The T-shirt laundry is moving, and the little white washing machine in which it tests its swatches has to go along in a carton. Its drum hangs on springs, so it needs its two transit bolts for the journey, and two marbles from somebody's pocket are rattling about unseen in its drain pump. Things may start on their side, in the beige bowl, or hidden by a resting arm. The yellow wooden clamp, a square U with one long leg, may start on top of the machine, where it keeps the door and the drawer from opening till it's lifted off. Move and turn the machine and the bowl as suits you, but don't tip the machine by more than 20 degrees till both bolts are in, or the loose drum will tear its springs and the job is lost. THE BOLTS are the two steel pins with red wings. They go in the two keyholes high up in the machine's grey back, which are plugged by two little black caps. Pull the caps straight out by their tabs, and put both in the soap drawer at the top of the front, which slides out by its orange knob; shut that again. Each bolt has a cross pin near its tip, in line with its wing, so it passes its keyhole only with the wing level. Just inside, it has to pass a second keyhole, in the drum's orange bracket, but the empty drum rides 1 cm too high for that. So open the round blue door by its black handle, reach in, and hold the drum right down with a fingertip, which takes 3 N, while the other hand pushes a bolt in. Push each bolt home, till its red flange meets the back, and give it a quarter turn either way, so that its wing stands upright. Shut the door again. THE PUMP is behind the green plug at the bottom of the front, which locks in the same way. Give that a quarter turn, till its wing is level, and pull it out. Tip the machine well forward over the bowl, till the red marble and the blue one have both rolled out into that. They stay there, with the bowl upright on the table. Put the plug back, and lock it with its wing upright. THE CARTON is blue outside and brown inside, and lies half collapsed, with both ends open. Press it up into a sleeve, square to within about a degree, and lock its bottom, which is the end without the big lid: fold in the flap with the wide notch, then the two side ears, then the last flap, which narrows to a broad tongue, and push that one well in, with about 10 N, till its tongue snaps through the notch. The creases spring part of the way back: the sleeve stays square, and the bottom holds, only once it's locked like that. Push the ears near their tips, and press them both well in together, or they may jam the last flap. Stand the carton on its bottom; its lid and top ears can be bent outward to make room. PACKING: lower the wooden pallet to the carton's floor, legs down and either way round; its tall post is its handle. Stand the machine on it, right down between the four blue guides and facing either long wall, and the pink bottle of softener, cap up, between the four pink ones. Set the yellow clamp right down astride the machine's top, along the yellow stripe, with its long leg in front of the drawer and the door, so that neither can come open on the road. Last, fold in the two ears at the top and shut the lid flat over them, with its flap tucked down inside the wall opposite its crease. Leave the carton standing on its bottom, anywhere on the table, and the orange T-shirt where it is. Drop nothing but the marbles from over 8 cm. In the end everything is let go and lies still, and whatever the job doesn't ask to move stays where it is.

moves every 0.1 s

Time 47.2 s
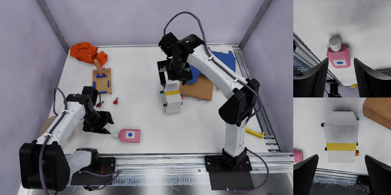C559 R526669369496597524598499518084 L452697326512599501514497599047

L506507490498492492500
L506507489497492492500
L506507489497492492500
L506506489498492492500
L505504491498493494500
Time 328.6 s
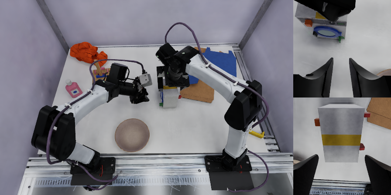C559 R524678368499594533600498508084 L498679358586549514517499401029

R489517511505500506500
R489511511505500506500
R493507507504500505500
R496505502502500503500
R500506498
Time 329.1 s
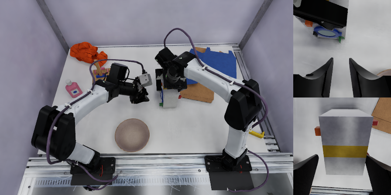C559 R523684370497594535600500508084 L498679358586549514517500401029

R502504496499500501500
R502504496499500501500
R502503495499500500500
R503504494
R502502495
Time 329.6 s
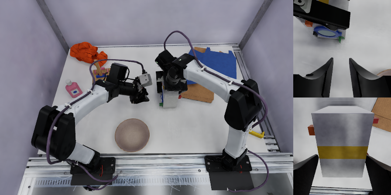C559 R524686368499595532600498508084 L498679358586549514517500401029

R501500497
R500497499
R499496499
R499496499
R499496499
R499496499
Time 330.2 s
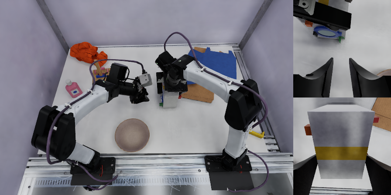C559 R524687368499595532600498508084 L498679358586549514517500401029

R499496499
R499496499
R499496500
R499497500
hold
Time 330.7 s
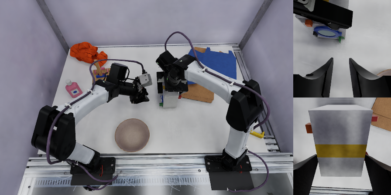C559 R524686368499594533600499508084 L498679358586549514517500401029

hold
hold
R499500500499500500491
R499500500499500500491
R499500499499500500493
hold
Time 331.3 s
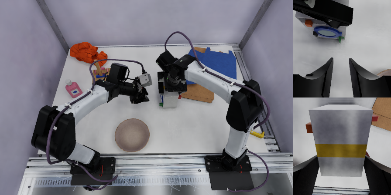C559 R524686368498594533600499508075 L498679358586549514517500401029

hold
hold
R500500500499500500491
R500500500499500500491
R500500500499500500494
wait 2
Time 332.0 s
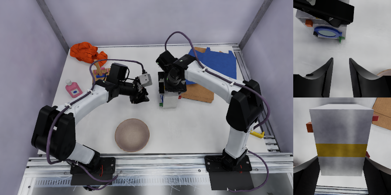C559 R524686367498595532600499508070 L498679358586549514517500401029

hold
R499501502501500500460
R499501503501500500460
R500501502501500500460
R499501502
R500501502
R500501502
R500501502
R499501502
R499501502
R500501502
R500501502
R499501502
R500501502
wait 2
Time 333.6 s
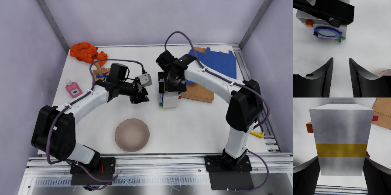C559 R524686367498595532600499508070 L498679358586549514517500401029

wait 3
R497492496497496506490
R494484492494492513490
R496479496495490521490
R497474500497490528490
R500473497498490531490
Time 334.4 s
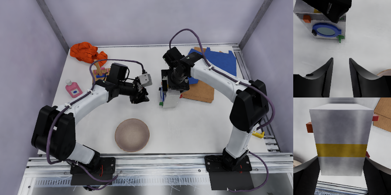C559 R527685369486595528599511511070 L498679358586549514517500401029

R501471494498489531490
R501469493498488532490
R500467493499488532490
R496468493501490526490
R494470494503492521490
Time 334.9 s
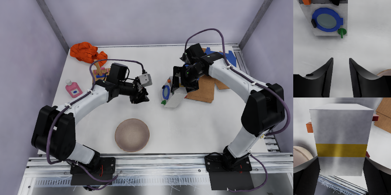C559 R533683369463590522593536512070 L498679358586549514517500401029

R493472495504493517490
R493474495504494515490
R495475495503495514490
R499475497503497512490
R499475498504497512490
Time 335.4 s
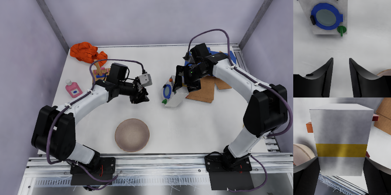C559 R535682370457588521590541512070 L498679358586549514517500401029

R498474497504497512490
R495474495504496512490
R492474495504496512490
R489475494504495511490
R489475493503495511490
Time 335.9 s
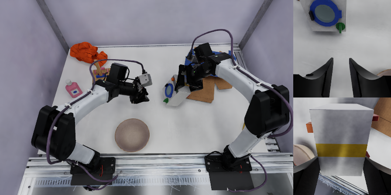C559 R537682371456587522590542511070 L498679358586549514517500401029

R489475493503495510490
R489475493503495510490
R490477494503496510490
R491482495502497508490
R493490496500498506490
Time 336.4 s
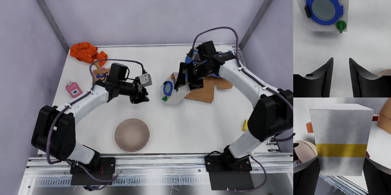C559 R536676369450583524586548516070 L498679358586549514517500401029

R495498498499498503490
R497502500
R498503501
R499503501
R500503502
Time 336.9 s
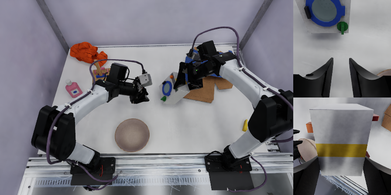C559 R535675368447582523585550517070 L498679358586549514517500401029

R500503502
R500503501
R500503501
R500503501
hold
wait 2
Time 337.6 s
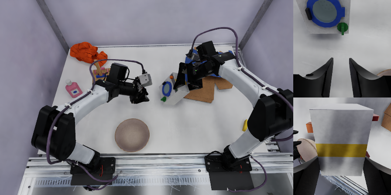C559 R535676369448582522585550516070 L498679358586549514517500401029

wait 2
L510501507502498499500
L518502512504496497500
L523502518505494497500
L518502515504494498500
L511507509502495500500
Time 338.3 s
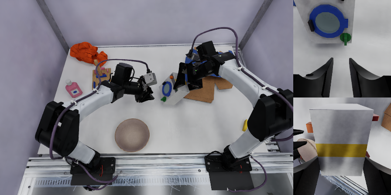C559 R535676369448582522585550516070 L504680361587546517518502402029

L507510504500497501500
L506513500499498502500
L506516498498499503500
L504515497498499503500
L503514498498499503500
